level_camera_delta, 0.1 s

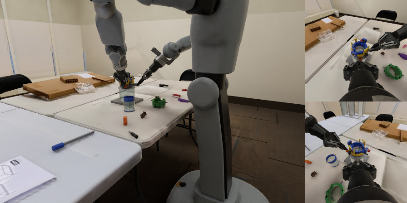R -95 256 1225, -70 71 -3, -4 0 100, 12. L -173 256 1157, 0 76 65, 100 0 -1, 0. Camera 371, 0 29 96, 100 0 0

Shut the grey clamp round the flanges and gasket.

R498499500500501500520 L499491492500500500500
